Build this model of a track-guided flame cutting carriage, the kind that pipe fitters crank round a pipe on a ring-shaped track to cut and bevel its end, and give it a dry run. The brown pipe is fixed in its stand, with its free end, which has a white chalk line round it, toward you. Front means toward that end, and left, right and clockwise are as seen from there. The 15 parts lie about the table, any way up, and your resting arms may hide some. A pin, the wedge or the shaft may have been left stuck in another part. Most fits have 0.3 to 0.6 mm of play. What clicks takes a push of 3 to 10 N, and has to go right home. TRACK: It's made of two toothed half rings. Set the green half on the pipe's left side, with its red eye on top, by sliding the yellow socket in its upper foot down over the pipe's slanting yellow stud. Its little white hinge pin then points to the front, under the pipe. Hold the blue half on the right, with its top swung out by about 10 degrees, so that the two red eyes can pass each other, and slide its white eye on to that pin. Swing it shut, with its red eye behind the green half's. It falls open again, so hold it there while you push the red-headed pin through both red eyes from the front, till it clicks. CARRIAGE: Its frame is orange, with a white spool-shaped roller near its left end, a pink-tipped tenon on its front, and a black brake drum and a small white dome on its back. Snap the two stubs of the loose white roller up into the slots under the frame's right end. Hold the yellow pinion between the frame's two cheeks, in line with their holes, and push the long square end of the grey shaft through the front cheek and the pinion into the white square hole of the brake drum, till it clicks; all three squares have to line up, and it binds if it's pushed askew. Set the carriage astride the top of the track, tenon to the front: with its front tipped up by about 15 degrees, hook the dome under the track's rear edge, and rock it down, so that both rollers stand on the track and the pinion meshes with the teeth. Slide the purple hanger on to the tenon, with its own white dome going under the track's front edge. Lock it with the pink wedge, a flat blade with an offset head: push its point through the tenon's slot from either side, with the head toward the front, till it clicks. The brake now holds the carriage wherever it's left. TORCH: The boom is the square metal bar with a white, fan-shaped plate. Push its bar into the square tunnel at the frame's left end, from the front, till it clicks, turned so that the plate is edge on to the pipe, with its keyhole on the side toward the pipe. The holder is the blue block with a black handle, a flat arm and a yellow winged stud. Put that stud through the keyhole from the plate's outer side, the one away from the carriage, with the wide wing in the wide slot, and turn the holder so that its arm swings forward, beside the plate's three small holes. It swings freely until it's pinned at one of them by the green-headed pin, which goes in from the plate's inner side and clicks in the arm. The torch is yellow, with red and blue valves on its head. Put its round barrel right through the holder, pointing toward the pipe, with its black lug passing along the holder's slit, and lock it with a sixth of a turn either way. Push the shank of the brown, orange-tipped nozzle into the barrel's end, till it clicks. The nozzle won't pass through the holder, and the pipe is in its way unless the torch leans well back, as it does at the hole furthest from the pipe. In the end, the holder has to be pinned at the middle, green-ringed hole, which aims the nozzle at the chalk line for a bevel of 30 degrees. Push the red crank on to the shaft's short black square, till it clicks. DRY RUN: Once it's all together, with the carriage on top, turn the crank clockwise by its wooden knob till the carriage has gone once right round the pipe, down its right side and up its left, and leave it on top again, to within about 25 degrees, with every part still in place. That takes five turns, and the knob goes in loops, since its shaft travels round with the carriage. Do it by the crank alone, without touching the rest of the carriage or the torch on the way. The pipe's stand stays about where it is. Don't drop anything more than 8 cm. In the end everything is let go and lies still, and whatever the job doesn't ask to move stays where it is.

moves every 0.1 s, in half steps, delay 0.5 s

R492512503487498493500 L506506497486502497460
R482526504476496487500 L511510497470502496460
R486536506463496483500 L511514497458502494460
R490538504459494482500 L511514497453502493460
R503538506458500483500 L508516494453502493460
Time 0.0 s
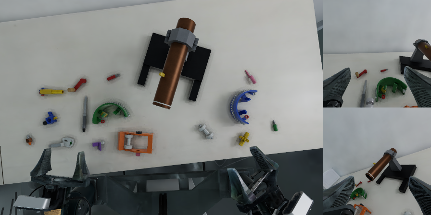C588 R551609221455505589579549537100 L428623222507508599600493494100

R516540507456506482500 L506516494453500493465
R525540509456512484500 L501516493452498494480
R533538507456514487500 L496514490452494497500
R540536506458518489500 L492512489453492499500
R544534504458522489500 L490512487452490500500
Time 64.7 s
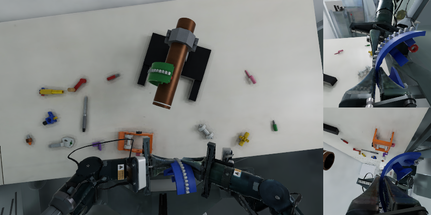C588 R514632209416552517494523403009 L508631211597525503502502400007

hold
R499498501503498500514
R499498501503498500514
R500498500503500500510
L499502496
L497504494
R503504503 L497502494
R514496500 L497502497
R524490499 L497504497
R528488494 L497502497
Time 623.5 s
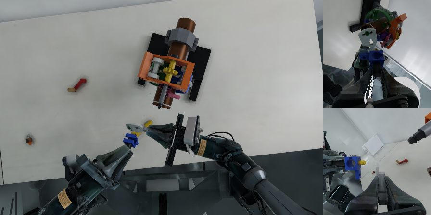C588 R489621238405508529527561574012 L480604226570538560486424564016

L500504500
hold
hold
hold
L501504501
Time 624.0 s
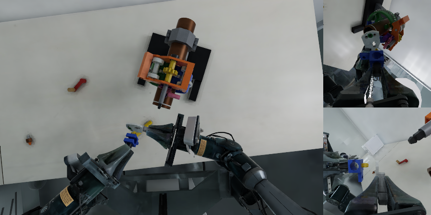C588 R489621238405508529527561574012 L480606226570539560487425565016

L501508504497500500490
L501508507
L503508508497502503490
L504508507
L506508503496504501490
L506502500
L506498497
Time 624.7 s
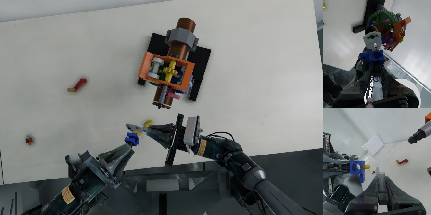C588 R489621238405508529527561574012 L480607226570540560485427566016

L506496497
L506494497
L504494496
L504494496
L504494496
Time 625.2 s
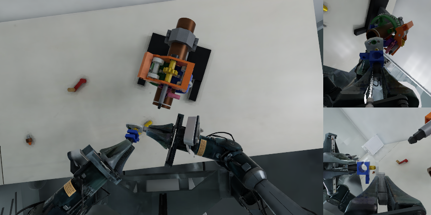C588 R489621238405508529527561574012 L480610228569542559485428568016

L503494500
L503494500
L501496501
hold
hold
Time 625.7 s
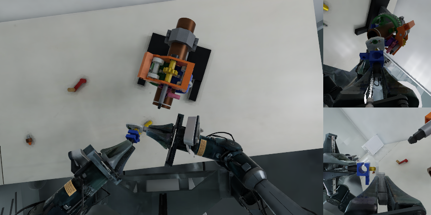C588 R489621238405508529527561574012 L481610227569543558486429569016

hold
L500498500
L499498501
L500500503
L500502503
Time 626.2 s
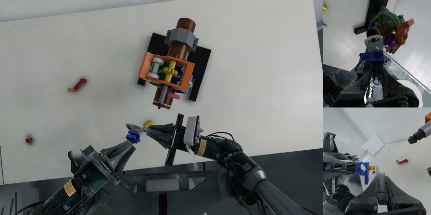C588 R489621238405508529527561574012 L481609227570542558487428568016

L501504504
L501504504
L501504504
L501504504
L501506504
L501506504
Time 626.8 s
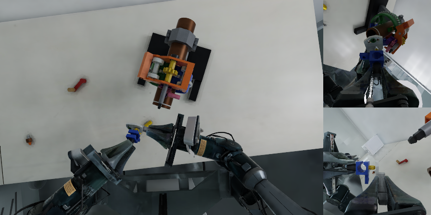C588 R489621238405508529527561574012 L481609228570542558487428568016

L501506504
L501508504
L500506503
L500506503
R497500497 L499506501
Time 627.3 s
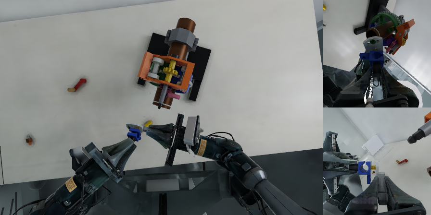C588 R489622238405508529528561574012 L482610229570542558487428568016

R499500496 L499506501
R497498497 L497504503
R497500497 L497506503
R497498497 L497504500
hold
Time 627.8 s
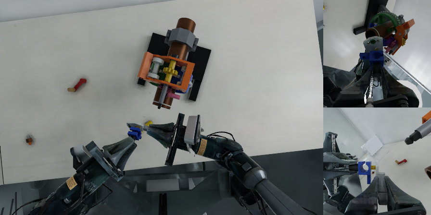C588 R489622239405508530528561574012 L482610229570542558487428568016

L497504500
L499504501
L499504501
hold
L499504499
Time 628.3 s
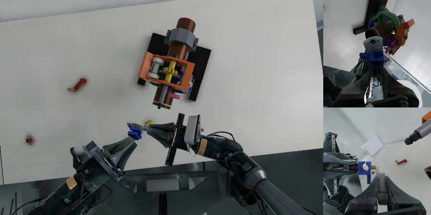C588 R489622239405508530528561574012 L482610230570542558487428568016

L501504496503500500490
L500504497503506506490
L497506497504510510490
R499496499 L497504497501510510490
R500496500 L496498501501508507490
R500494500 L499498501497500500490
R501494501 L499496504496492496490
R501496501 L500494506496488490490
